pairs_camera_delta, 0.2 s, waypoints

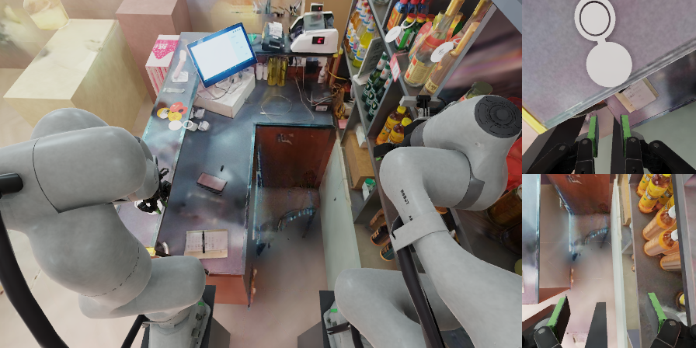R 358 -48 743, 4 10 99, 100 1 -4, 88. L -371 123 1036, -2 61 79, 55 -65 52, 28. Camera 991, 0 -55 -83

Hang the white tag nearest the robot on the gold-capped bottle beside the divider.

R: position x=+0 y=+0 z=+0 | L: position x=-57 y=-17 z=+24 rotation rx=+2.3 ry=-3.6 rz=-4.6 grip=+1
